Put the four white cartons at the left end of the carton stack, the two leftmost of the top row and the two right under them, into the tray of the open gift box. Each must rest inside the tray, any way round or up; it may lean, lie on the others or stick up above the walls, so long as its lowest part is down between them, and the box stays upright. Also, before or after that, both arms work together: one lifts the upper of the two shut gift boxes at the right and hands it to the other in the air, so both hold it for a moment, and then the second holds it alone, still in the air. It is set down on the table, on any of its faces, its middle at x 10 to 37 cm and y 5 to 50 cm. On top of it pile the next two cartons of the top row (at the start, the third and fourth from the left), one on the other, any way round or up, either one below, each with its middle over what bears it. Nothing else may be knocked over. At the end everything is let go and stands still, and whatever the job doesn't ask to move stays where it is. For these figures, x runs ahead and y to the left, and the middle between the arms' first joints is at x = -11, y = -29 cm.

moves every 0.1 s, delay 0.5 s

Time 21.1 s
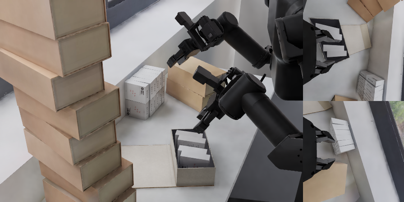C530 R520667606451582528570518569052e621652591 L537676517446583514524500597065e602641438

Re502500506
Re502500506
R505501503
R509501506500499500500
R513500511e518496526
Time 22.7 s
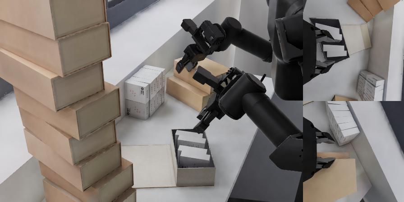C530 R530673614456585528575517564050e633647607 L537676517446583514525500597065e603642439

R499492499
R497484498
R503474503495498506505e511485535
R512468508490497509505e528478534
R525478520486497513512
R534490526482496517510
R543498532481497515515
R544498533481498515510
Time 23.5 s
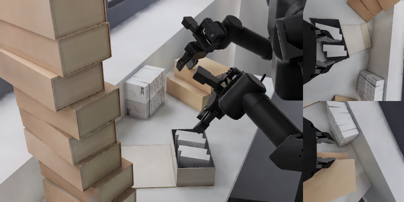C530 R531665614451585521572526565053e641642612 L537676517446583514525500597065e603642439

R542499533481499515515
R541499532480498515510
R537505529480498516515e515481499
R532511527480498516510e505491505
R524525518480496515515
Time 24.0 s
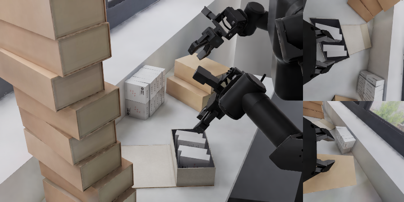C530 R544658622427568489552565556070e662628616 L537676517446583514525500597065e603642439

R515534514479497516510
R506541506480497516513
R500545503482497514508
R497534500487497510508
R497524500492498506500
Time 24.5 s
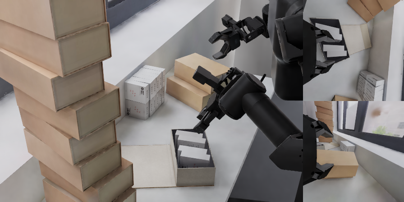C530 R562663634412528461520595524093e668622614 L537676517446583514525500597065e603642439

R498511500496499503500
R498504500
hold
hold
hold
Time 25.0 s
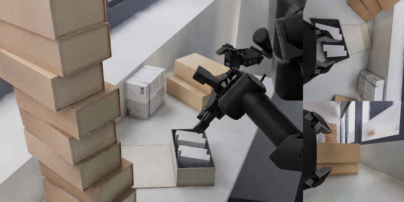C530 R563679636412501453500600502105e659629620 L537676517446583514525500597065e603642439

hold
R497500496
R494500493
R489500488499501500492
R485499486499501500492
R486499488500500501490
R489498492500500501494
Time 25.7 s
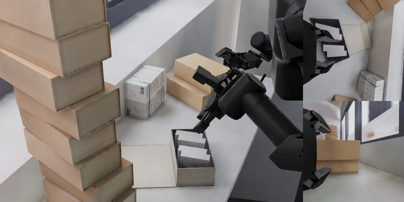C530 R562680635412500453500600501106e656631620 L537676517446583514525500597065e603642439

R494500495500500500460
R498499498500500500460
R500500499500500500460
R501500500500500500460
R501500500500500500460
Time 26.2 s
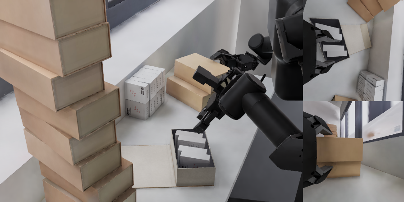C530 R557680630411500454500600501095e655633618 L537676517446583514525500597065e603642439

R501500500500500500460
R500492500 L497497503506500498500
R500484500 L493493506512501496500
R497465494 L487489506517501494509
R494451487 L484487508522501493509
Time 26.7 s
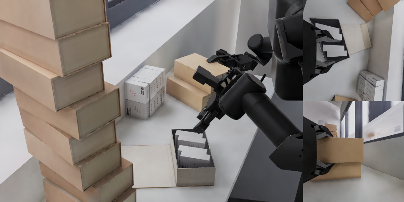C530 R556680629412500453500600500075e656633617 L537676517446583514525500597065e603641438

R491444481 L481485508525500492512
R490443477500499501490 L480484509527500490508
R484459462500494501490e510492498 L478484509528501490511
R478476450501491501490e502497505 L478485508528501490508
R475490441500488500490 L478484509528500490511e495506507
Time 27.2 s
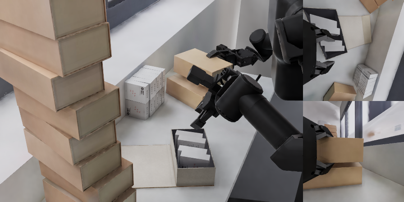C530 R555668626412501453501600500075e659632615 L533672523454580538527471592072e602639435

R474494440499487501490 L478483510529501490508e492510513
R472495441499487502490 L478482512530501489511
R472494441499487502490 L477483511529501489508
R472495441499487501490e469516510 L480484512527502490510
R472494441499487502490e465517509 L481487511524501491506
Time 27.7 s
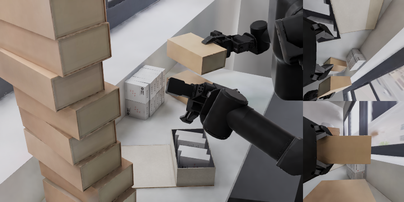C530 R544652603418502442502600501075e659632612 L524661531471550581518419556089e599638433

R475494444499487502490 L485489509519501493507
R476495449499489501490 L489492507514501495500
R482496464499492501490 L494496504507500498500
R487495475499495501490 L498499502
R493497488
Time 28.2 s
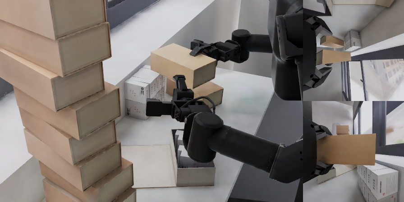C530 R532651576432501427501600501075e648639614 L515653536479511597504401512103e594642439

R497496496
R499498500
R499498500
R500498500
R500497500
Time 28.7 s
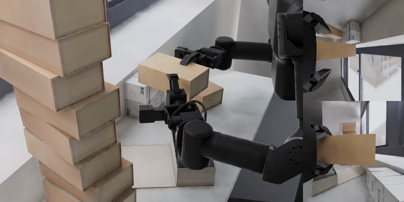C530 R524651559442501419501600501075e635645614 L513651538480500598500400500106e591644443

R500498500
R500498500
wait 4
L498500506500504500500
L497500512500508500500
L494499519500512500500
L493499524500514500500
L494498526500510500493
L496499526500505500493
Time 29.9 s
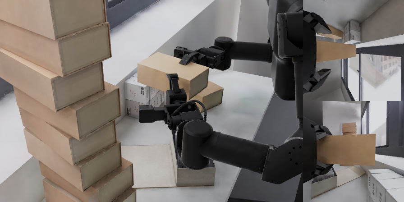C530 R524650559442501419500600501075e634645614 L513651539482500598500400500106e587644444

L500501521500503500489
L501500517500501500493
L500500508500500500460
L501500503500500500460
L500501500500500500460
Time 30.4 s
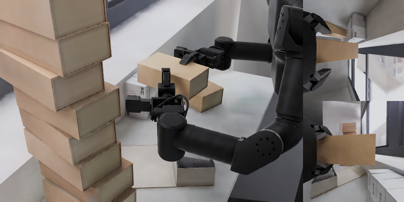C530 R524650559442501419500600501075e634645614 L510650551499500600500400500101e573644450

L501499500500500500460
L501499500500500500460
L501499500500501500460
hold
hold
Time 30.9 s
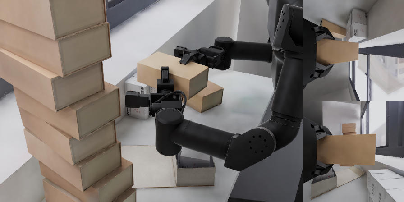C530 R524650560441500419500600500075e634645614 L510650555500500600500400500077e571644454

hold
hold
hold
R500501499500499500533
R500501499500499500533
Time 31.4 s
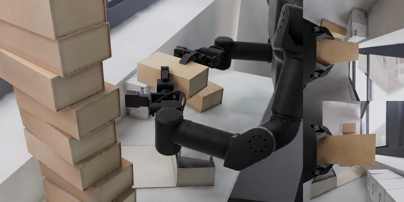C530 R524650560441500419500600500075e634645614 L510650555500500600500400500077e570644454

R499500501500500500528
R499500503500501500511 L498499499
R499500502
hold
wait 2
R504499507 L495500493
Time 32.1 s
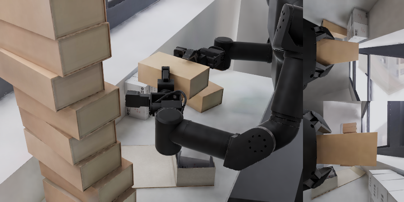C530 R524650559442500418500600500107e634645614 L511650555501500600500400500076e570644453

R509499514 L490500487
R517500526 L493501468497505509490
R522500535 L501500454494510518490
R521499541 L505499445492514525490
R519499543 L514497446491517528490
R517498544 L517496446490517530490e496460450
R516497544 L519498447490518530490e503455447
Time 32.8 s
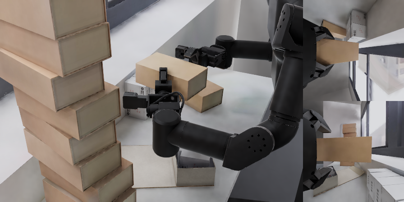C530 R528650565442499419500600500107e637643617 L510650549505501600505400501076e568641449

R515497544 L521502447489519529490
R515497545 L522502447489519529490
R514496544 L522502446489518529490
R514496544e504475525 L522503446489518528490
R511498534e504475524 L519506441490517527490
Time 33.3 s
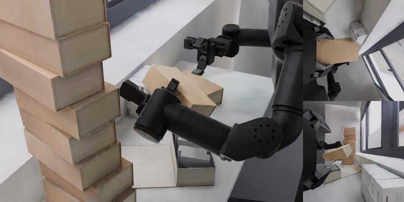C530 R537648586442500418499600500107e643634628 L516649521527525593554416507076e566624429

R509501524 L514511443491514522490
R505502511 L511511458492510514490
R501501504 L506516453493509511490
Re503487510 L500522439493509514490
Re503484512 L492528430493507513490
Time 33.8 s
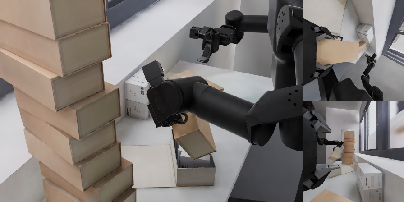C530 R544645608442499419499600500107e645626638 L525648493532557576591458493075e574596410

R503503497 L489528433495506511490
L488531440496505510490
L489533445496505510490
L493539465497504508490
Re501489508 L496544481497502506490
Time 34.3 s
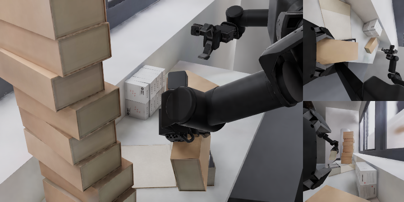C530 R545645611442500419500600501107e646621642 L526656466527573563596483478075e576570406

Re501489508 L499537494499502505490
L499530498499501504490
L498520499
L498514500
L498507499
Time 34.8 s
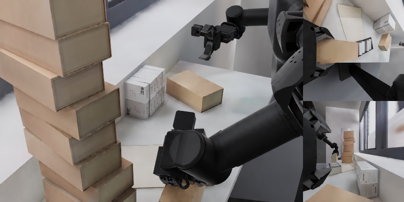C530 R545645611441500419500600500107e646619643 L522675444520581556595497470075e577582406

L500504499
L500504499
L500504499
L500504499
L500504499
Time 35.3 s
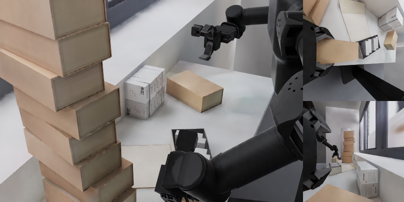C530 R545645610442500419500600500107e646617644 L522683444518581555595500468075e578593407

L500504499
L500504499
L500504499500500500522
L500503499500500500522
L501502498499499500519
L501501498499500500506
L502502498
L501502499
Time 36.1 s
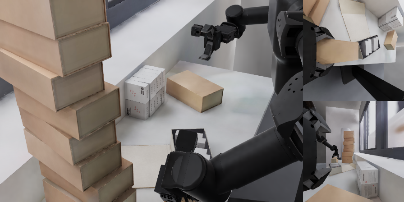C530 R545645610442500419500600500107e646617645 L522684444518581555595500468076e578593407

hold
hold
hold
L500491500
L500483500
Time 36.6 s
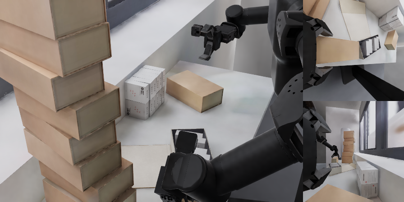C530 R545645610442500419500600500107e646617645 L522684443518582555595500469096e578592407

L500466503500498500500
L500454509501497500500
L499471533503491501500
L498493558507484502500
L503502570509484501495
L499503569509483502495
L496502571510482502494
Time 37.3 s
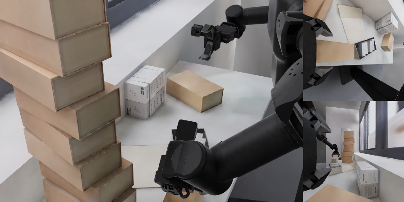C530 R545645610442500419500600500107e646617645 L521671446516581557596502471096e578583406

L498502572510483502500
L496500573510483503495
L495499573510482503500
L495499574511482503495
L495498574511483503500
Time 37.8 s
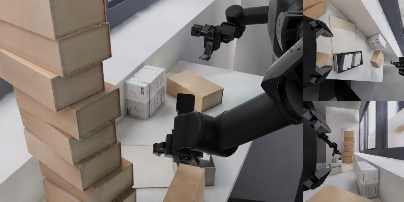C530 R545645610442500419500600500107e646617645 L517671478490572569599509506091e577579406

L495499573511482503500
L495499573511482503500e513585551
L496500573510483503495e515580563
L496501572511482502495
L497503572510482501494
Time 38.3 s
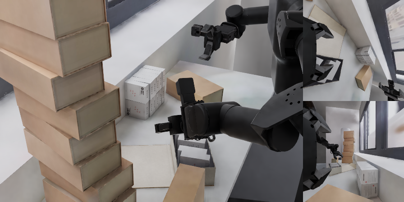C530 R545645610442500419500600500107e646617645 L512672514461559571591511541085e580606413

L497504572510482502500
L495506569509483502500
L494511565508485501500
L485518547506491501500
L479527531503496500500
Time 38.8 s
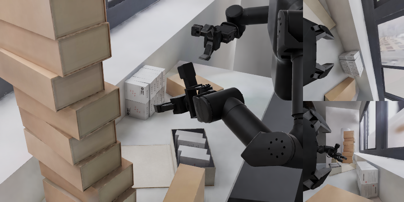C530 R545645610442500419500600500107e646617645 L508673550433543561570507572079e585641442

L478525513
L484517509e480497510
L490509503e484497501
L496503500
hold
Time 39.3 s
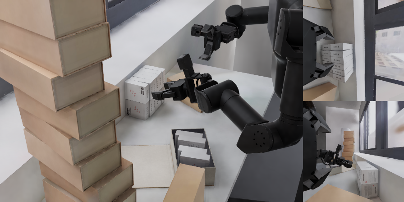C530 R545645610442500419500600500107e646617645 L501679578419533549552499586078e587653474

hold
hold
hold
hold
hold
